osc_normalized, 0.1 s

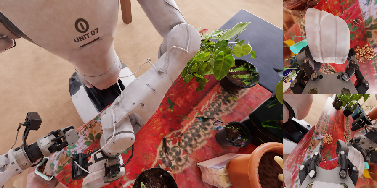R 258 -205 176, -12 93 -36, 80 30 52, 45. L 429 -153 131, 18 -42 -89, -94 18 -28, 105. Camera 482 -38 734, -35 22 -91, 54 84 0

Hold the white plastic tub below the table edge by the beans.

[-0.014, 0.009, 0.003, 0.001, -0.031, 0.057, 0.26, -0.049, 0.049, 0.003, -0.025, -0.036, -0.108, -0.30]
